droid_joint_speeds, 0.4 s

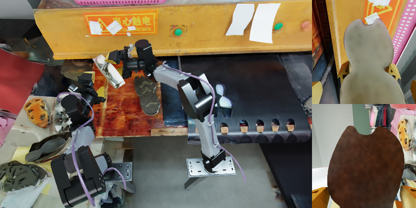R joints 34 122 94 17 -50 81, 415 196 373, 10 99 -13, -1 -13 -99, 72. L joints 20 62 20 43 37 -98, 338 250 362, 96 -28 0, 4 13 99, 93. Camera -154 4 970, 51 -1 -86, -5 -100 -2

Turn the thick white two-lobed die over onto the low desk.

[0.00, 0.00, 0.00, 0.00, 0.02, 0.00, 0.67, -0.12, 0.31, 0.15, 0.16, -0.08, 0.00, 0.00]
